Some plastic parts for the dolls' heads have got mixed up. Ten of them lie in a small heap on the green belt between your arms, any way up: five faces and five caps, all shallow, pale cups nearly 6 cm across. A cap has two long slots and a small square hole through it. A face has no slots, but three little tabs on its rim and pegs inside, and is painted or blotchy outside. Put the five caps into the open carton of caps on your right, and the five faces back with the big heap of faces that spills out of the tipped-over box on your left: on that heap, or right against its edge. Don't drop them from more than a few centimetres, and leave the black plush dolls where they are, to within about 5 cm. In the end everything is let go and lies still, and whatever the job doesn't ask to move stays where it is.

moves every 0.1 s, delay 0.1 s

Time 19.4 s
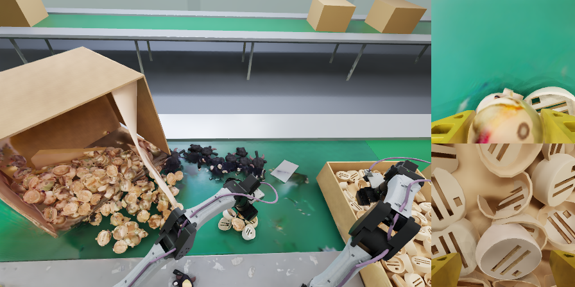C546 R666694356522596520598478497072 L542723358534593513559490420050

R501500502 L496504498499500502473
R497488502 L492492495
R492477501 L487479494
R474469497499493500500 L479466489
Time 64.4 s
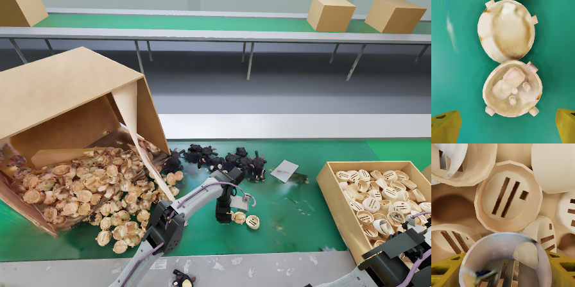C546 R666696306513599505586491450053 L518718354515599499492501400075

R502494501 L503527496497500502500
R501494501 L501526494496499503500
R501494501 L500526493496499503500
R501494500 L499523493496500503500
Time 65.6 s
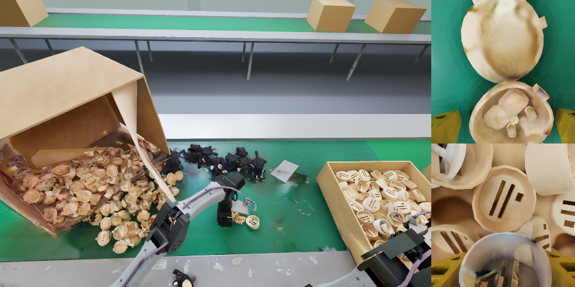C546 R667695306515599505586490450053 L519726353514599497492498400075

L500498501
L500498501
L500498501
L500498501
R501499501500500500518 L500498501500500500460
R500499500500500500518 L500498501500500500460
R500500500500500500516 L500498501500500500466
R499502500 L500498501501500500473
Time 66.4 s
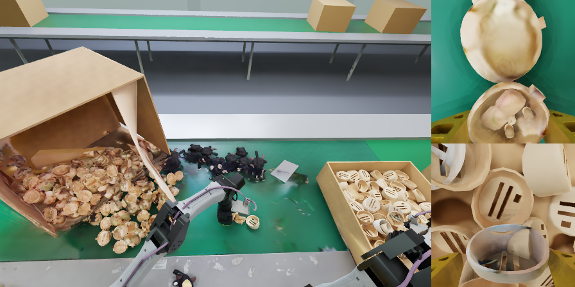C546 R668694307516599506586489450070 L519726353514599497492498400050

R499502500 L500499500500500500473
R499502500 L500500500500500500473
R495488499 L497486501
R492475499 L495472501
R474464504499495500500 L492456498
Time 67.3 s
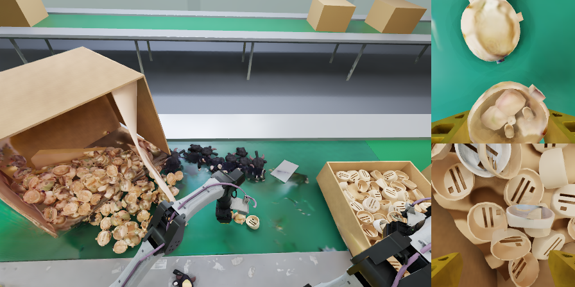C546 R656679311519598509590486458070 L515716348511599494493495400050

R412513519493475507500 L455458449514485494490
R418515520493475506500 L459470451517484493490
R420516521493475505500 L460478450517484494490
R421519521494476504500 L456482455517483495490
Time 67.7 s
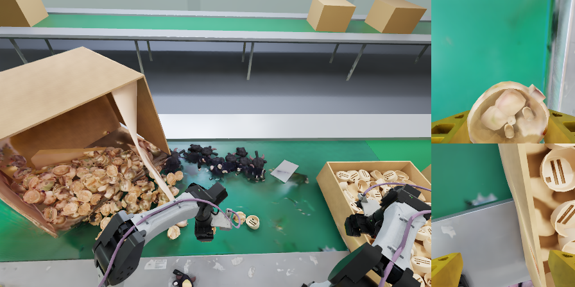C546 R627680319512599509599489488070 L496705326511599501505500400050

R422522520494478504500 L451483461516481495490
R424525521494480503500 L451485475513473494490
R426526522494481503500 L452489486510466493490
R427526525494481502500 L451494497507459493490
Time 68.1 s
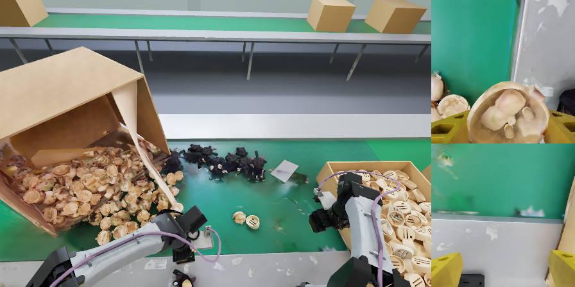C546 R600685326506600507598492520070 L480700310514598513523510403050

R428527526495481502500 L447498502505454493490
R428530527494482502505 L442499508504452493490
R429531527494482502505 L441500509503452493490
R429530528495482501500 L440502510502452494490
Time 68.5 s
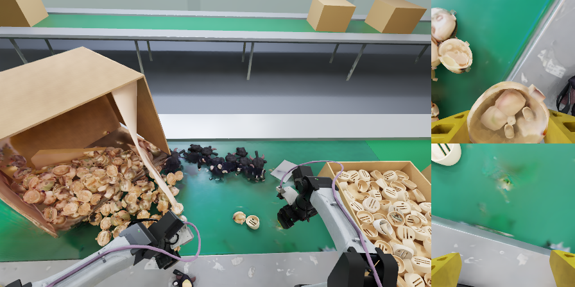C546 R575692334503600504588495547073 L464699309514597522562509422050

R429525532497482502500 L440504510501453495490
R439520529498485502500 L440506512501454495490
R450518524498488502500 L441506513501455494490
R472514513498494501500 L443507515501456494490
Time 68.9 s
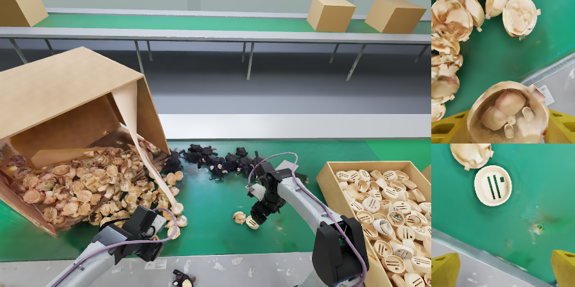C546 R553698343502600502576497566074 L445699313508596527592504462050

R486511506497498501500 L446507517501457493490
R495509501497500501500 L448508519501458493490
R497508500497501500500 L449509521502458493490
R498509500497501500500 L453507522503461494490
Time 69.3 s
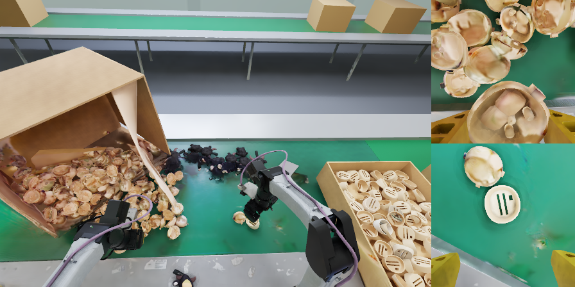C546 R548699345501600503573497569074 L427702318500596526600497510050

R498509500497501500500 L457503524505464494490
R498508500497501500500 L472497521506476497490
R498505500 L485494517507487499490
R498502501 L495493512506495501490
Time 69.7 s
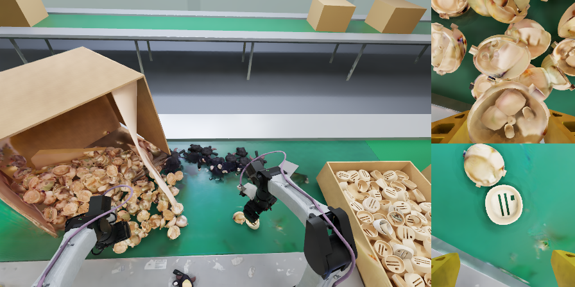C546 R548701345501600500573499568074 L415705321497597524590492543050

R499499500 L497494509505497501490
L496494508505498502490
L496494507504498502490
L496495506504499502490
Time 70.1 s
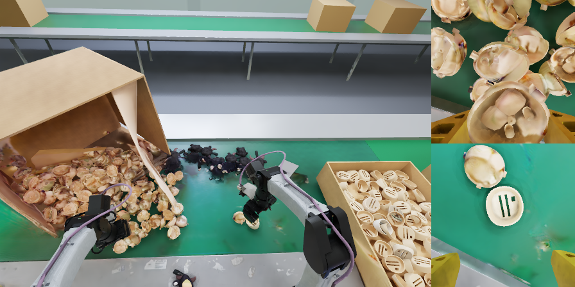C546 R548701345501600500573499568074 L415704322497597526589491545050

L497496505503499502490
L498497503
L499498501
L499498500
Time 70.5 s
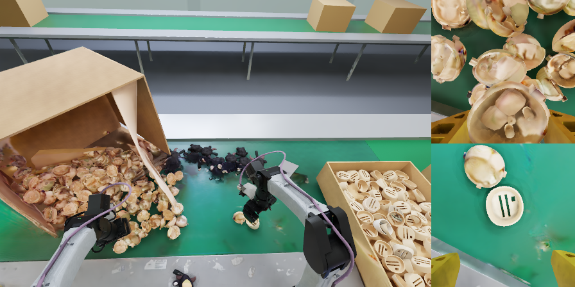C546 R548701345501600500574499568074 L414703324497596528589490545050

hold
hold
hold
hold
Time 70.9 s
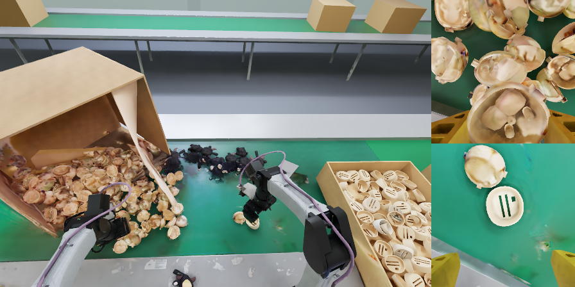C546 R547701345501600500573499568074 L414703324496596529588490546050

hold
hold
R500512500500498500500 L500512501
R500524501500496500500 L499524502
R501541501500496500500 L499533502
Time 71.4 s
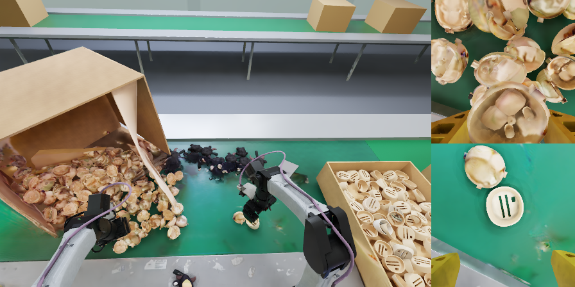C546 R547702345501600501573499568074 L414703325495595530589490545050

R501554500499495500500 L500540499
R500555501499496500500 L500534500
R499550504501497500500 L499527502
R498540507503497501500 L499519501
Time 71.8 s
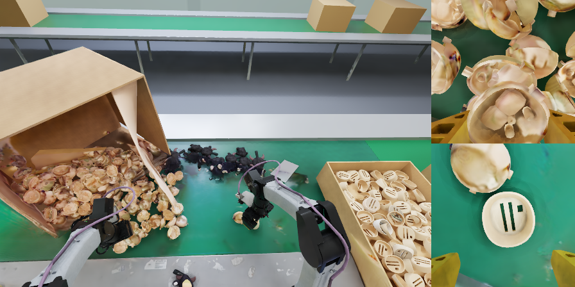C546 R548716344502600498572500570074 L414712325495596529589491545050

R499534506503498501500 L500514499
R499523505502498501500 L501512496
R500515502 L500512496
R501509500 L500512496
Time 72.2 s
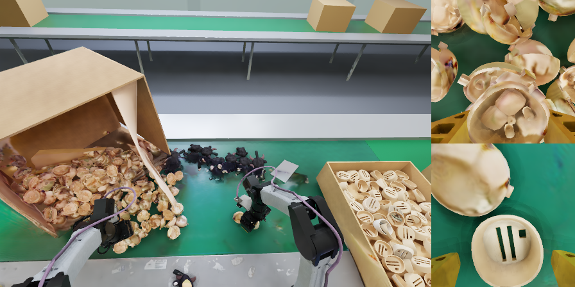C546 R547724345501600500571499570074 L413713326495595530589490545050

R502507498 L500511496
R502507496 L501511496
R503507495 L500511496
R503506495 L500511496
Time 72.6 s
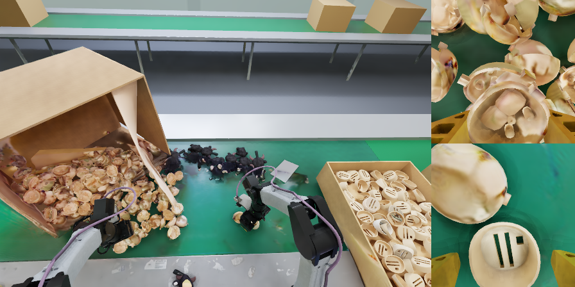C546 R547725346501600501571499570074 L413713326495595530589490545050

R502505497 L501511496
R501503499 L501511496
L500511496
L500511496
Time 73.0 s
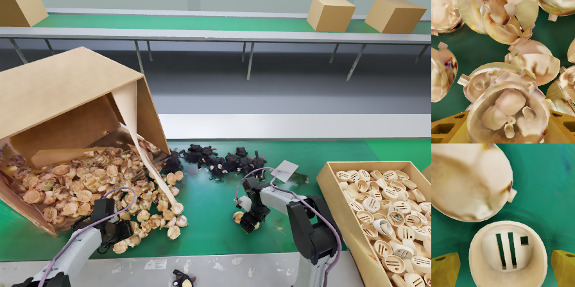C546 R547726345501600500570499571074 L413713326495595530589490545050

L501511496
L501511496
R500499499500500500460 L500511496498500499518
R500499499500500500460 L500511496498500499518
R500499499500500500467 L500511496498500499515
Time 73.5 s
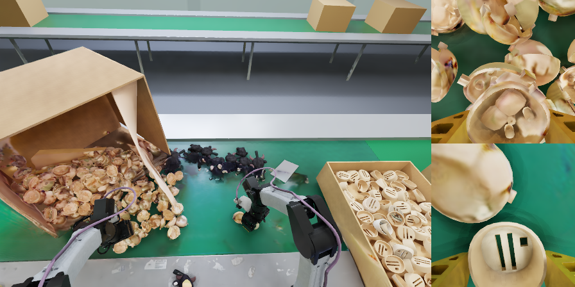C546 R547726345501600500570500571054 L413714326495595530589490545059

R500499500500500500470 L501508495
R500500500500500500470 L501506495
R500500500500500500470 L501503496
R500485500 L502488493
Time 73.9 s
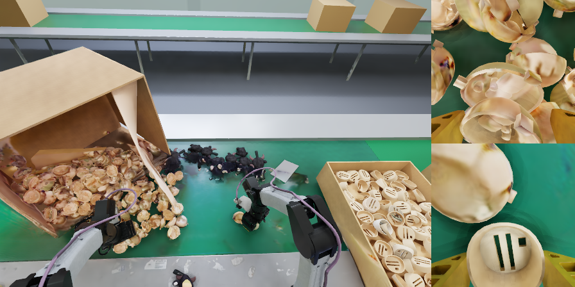C546 R547726345501600500570500571053 L414716326495595529589490545066

R500471499 L503473490
R503454499 L519460483499508501500
R504439502 L535450480501516501500
R521435499505507500490 L558460474499526502500
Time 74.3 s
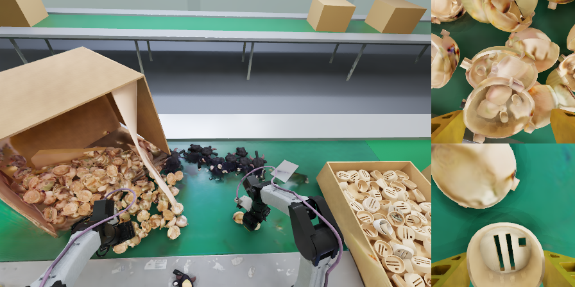C546 R548721344502600498570501572053 L416709323496595530590491542066

R540440491504513499490 L571475466496531502500
R564449480503521498490 L577487464494533503500
R576456475503524496490 L575489467495532504500
R581461471503526496490 L574488477497531504500
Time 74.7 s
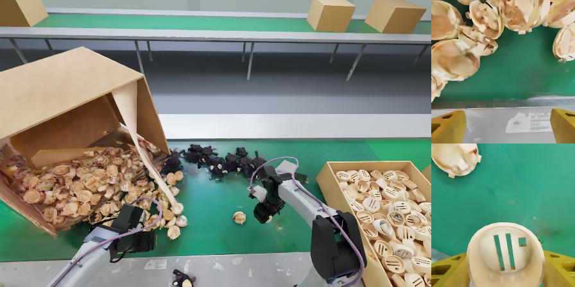C546 R560704344500600504580498560053 L442702314507596527600492502066

R580464471503525495490 L576487487499530504500
R579464472504524495490 L578490497500530504500
R578465472504523495490 L580492505501531503500
R578464474504522495490 L580493520503523501500
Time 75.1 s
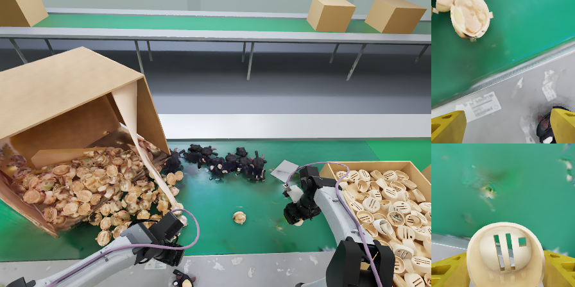C546 R587694336504600508595494532053 L468701308512598518593496464066

R578461477506522495490 L581493532504517500500
R580461481507522494490 L578494544504509499505
R580465481507522494490 L574495551504504499505
R581473484505521495490 L569496555504502499505
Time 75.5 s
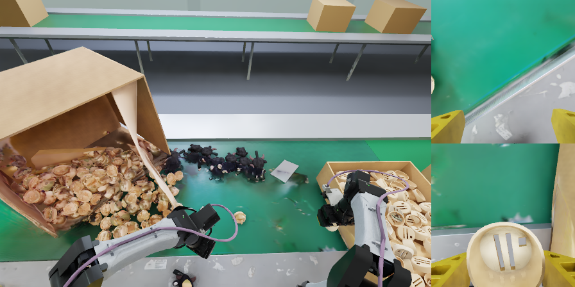C546 R614684329510599511599490502053 L494702319513598516586497449070

R583481486504522496490 L566497555503501501500
R584487489505522497490 L562498552502501502500
R584489490506523496490 L558500550501501504500
R585491492507523496490 L543502539500501505500
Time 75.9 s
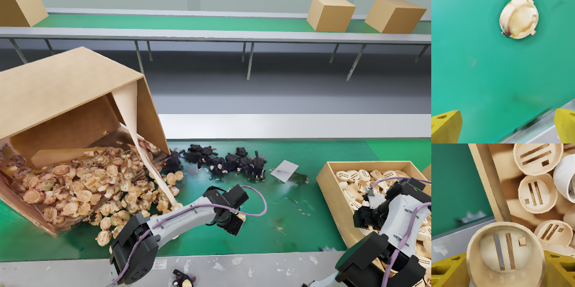C546 R641680323516598511596487475053 L519703338517596520585496448073

R587492494507524495490 L530503529499501506500
R587493495508525495490 L508503511498501507500
R585493494508526495490 L496502501498501507500
R570493494507523497490 L487502494497500507500
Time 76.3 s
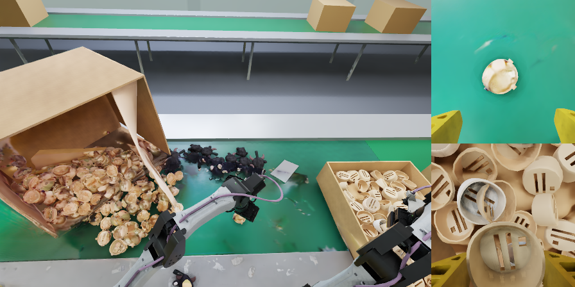C546 R670680321523597511586485451053 L533704349518596521585496448073

R555494494505520498490 L490500496499500506500
R528495496503513500490 L494499498500500504500
R509496498502508501490 L496498500
R498496498501505501490 L497498501
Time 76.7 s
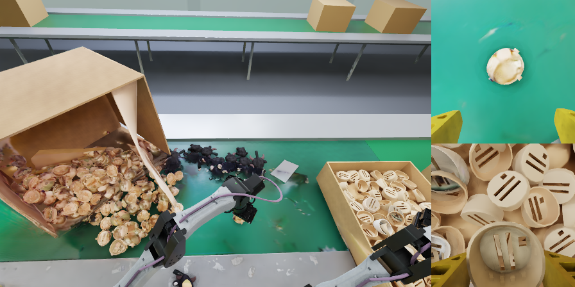C546 R688680320528595511576486437053 L530704348514597520585498448073

R500495499501504500490
R502494500501503499490 L499503500
R502494500501503499490 L500504500
R503495501 L500502500
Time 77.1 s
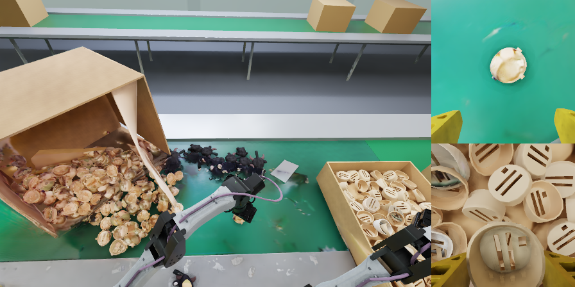C546 R687679319526596511575487435053 L529703348512597520585500448073

R503498500
R502501500 L501498500
R501502500 L501498500
R501502500 L501498500
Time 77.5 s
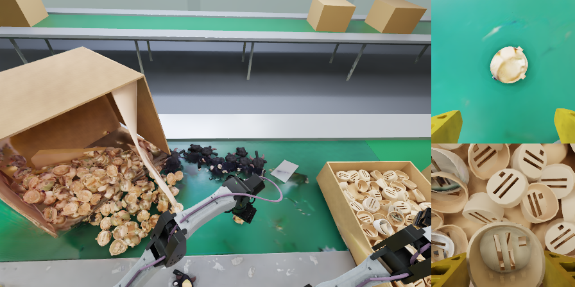C546 R688678320527596511574487434053 L529704348512597520585500448073

L501498500
L501498500
L501498500
L500498501
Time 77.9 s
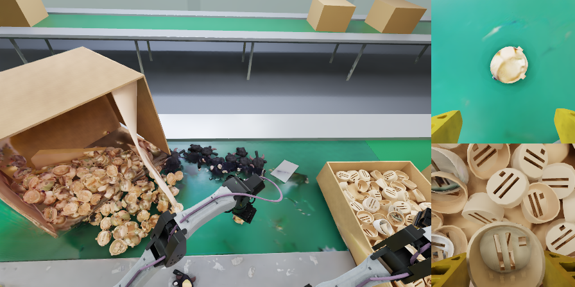C546 R688679320527596511574487434053 L529704348512597520585500448073

L500498501
R501509500 L503511502
R501519500 L506523503
R502532500 L508541506
R504532501501499497490 L509553509
R508516503503499493490 L509557511
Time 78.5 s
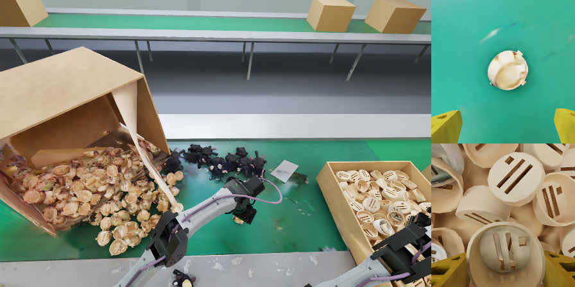C546 R686690319520598508575490434053 L531709349513597520585500448073

R511501504504499490490 L508556510
R512494504504499490490 L506542508
R509499503503499492490 L504527507
R507499502502499494490 L502518505
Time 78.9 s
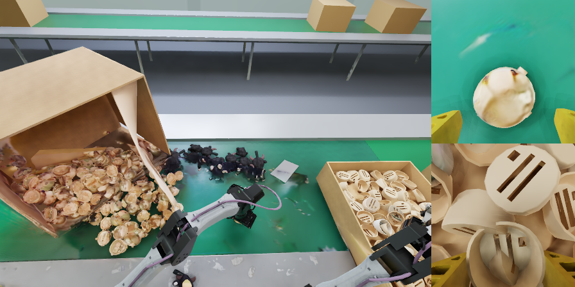C546 R687696320523597509574489434053 L533724351512597520585500447073

R505499501502499495490 L501516505
R504499501501500496490 L499515503
R503500500501500497490 L497516502
R502500500 L496515501
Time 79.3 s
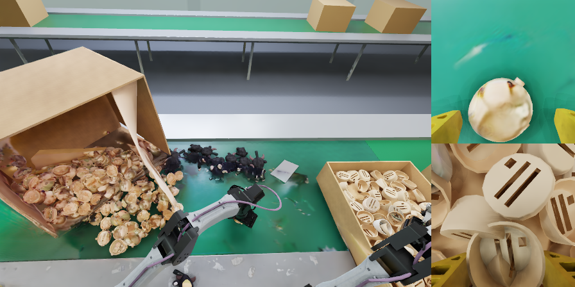C546 R688695320525596510574488434053 L535725352514597521585499447073

L496513501
L496512501
L496512501
L496511501
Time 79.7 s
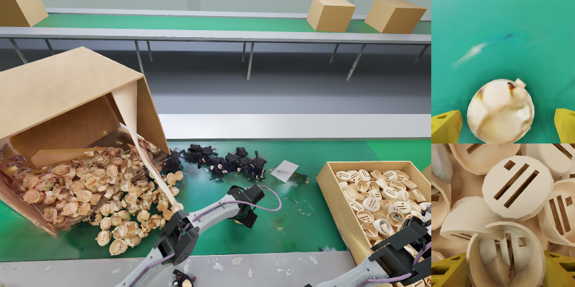C546 R689695320527596511574487434053 L534726352513597521585500447073

L497507500
L499503500
hold
hold
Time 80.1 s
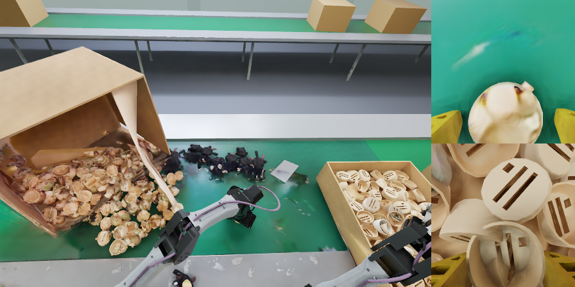C546 R689695320528595511574487434053 L534728353513597520585500448073

R499500500500500500518 L499501499499500500460
R500500500500500500518 L500501499499500500460
R499500499500500500516 L499501499499500500468
R500497500 L499501499499500500472
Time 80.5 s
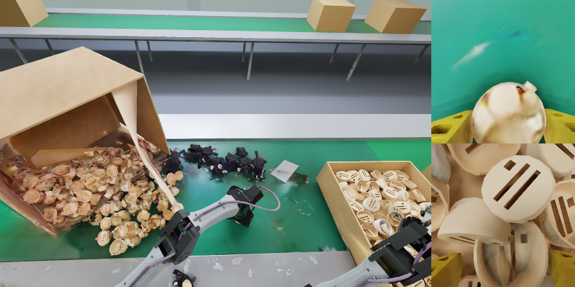C546 R689696320527596511574487434069 L534728353513597520585500448051

R500497500 L499501499499500500472
R500497500 L499500499499500500472
R498487500 L497487496
R497478500 L496474493
R494463500 L492458489
R493451500 L489442485
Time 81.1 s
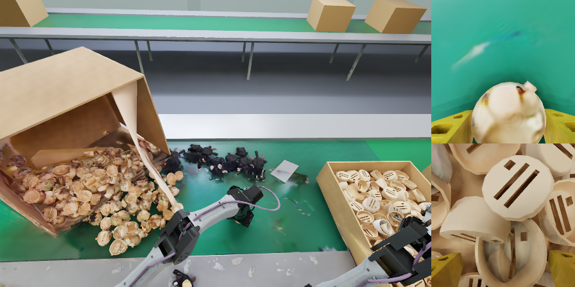C546 R689694320527595511574487434070 L533728352512597519585500448051

R490452499 L481432477
R486461499 L476426473503500496490
R485481498498499505500 L461435461503500495490
R487495497498500506500 L453447456504500494490
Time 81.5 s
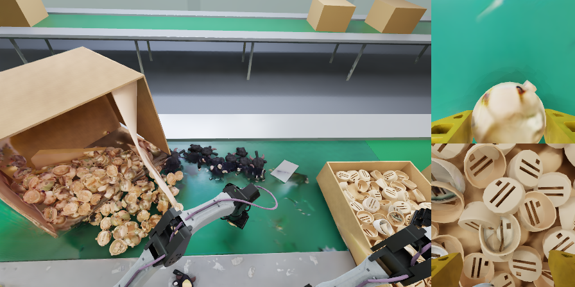C546 R689678320532594514573484433070 L524717345507599515585502447051

R490504498498500506500 L449458453505500492490
R493507500498500505500 L451464454505500491490
R495506501498500504500 L453466455506500490490
R497505502499500503500 L454466456506500490490
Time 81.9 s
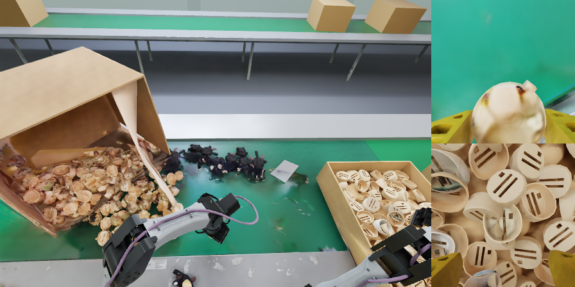C546 R687677319530595512573486433070 L502709327506599514585502447051

R499505502 L449469459505500490490
R499505502 L444472463505499491490
R499503502 L436478474504486491490
L430482485504473491490
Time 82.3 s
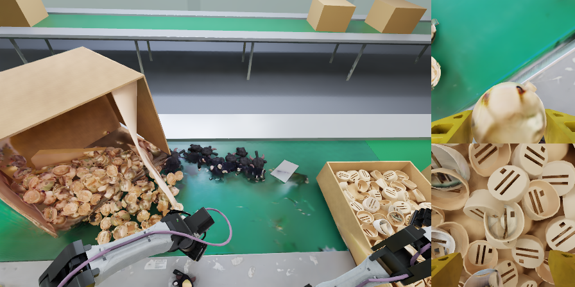C546 R687678319527596511574487434070 L482703312511598516586499448051

L426487499503463491490
L424491506502459492490
L429495520501457492490
L434498529501458492490
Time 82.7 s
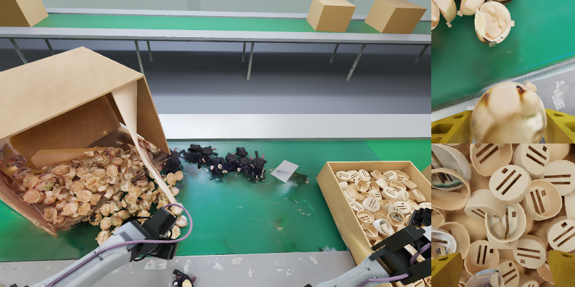C546 R686678320527596511574487434070 L457701313510597523598493484051

L445500544501460492490
L453501555503461491490
L460500568504462491490
L462493580509461491490
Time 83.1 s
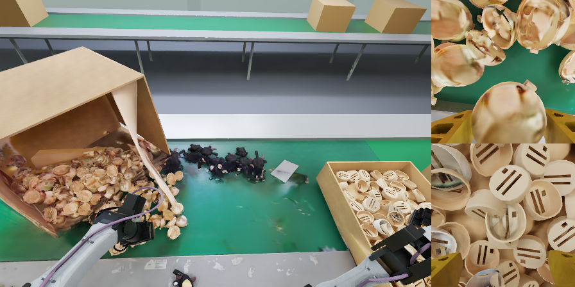C546 R686678320527596511574487433070 L435705323503598520595491531051

L469498577511466493490
L475507566511471494490
L487516543509481496490
L495519528508489498490
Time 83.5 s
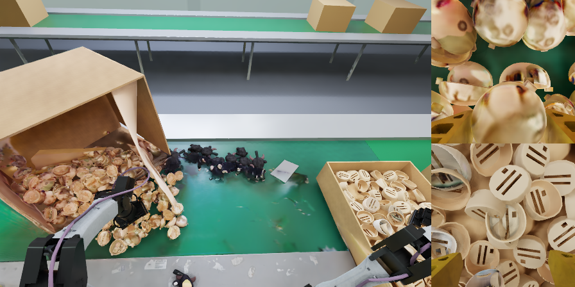C546 R686678320527596511574487433070 L424711343501598522578486560051

L500512521508494499490
L502516515507497499490
L502514509504498499490
L501508501
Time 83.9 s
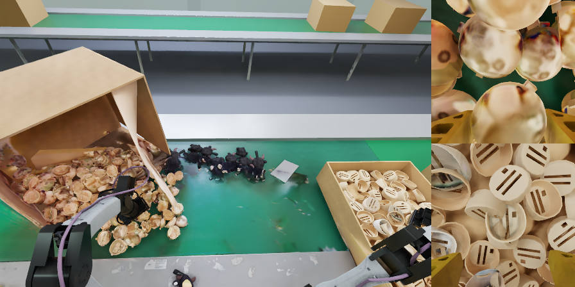C546 R686678320527596511574487433070 L424715349503596529575479563051

L497504499500497502490
L497504499500497502490
L496504499500497502490
L496504499500497502490
L497504499500498502490
L497504499500498502490
L497504499500498502490
L497504499500498502490
L497504499500498502490
L497504499500498502490
L497504499500498502490
L497504499500498502518
L496504499500498502518
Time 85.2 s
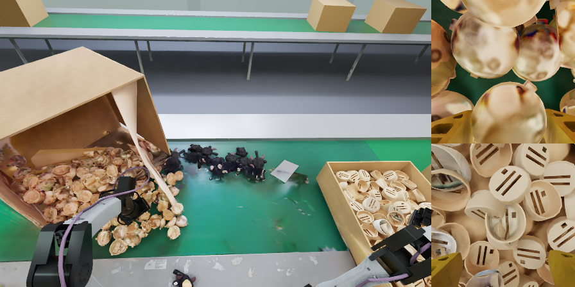C546 R686678320527596511573487433070 L425716349503596529574478563052

L497504499500498502516
L497502497
L497502495
L497502495
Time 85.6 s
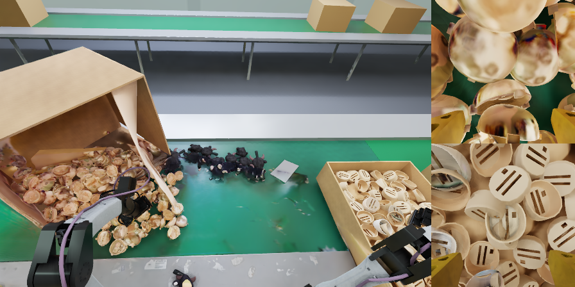C546 R686678320527596511574487433070 L425716350503595531573477564068

L497491492
L497480489
L497462485
L498445482
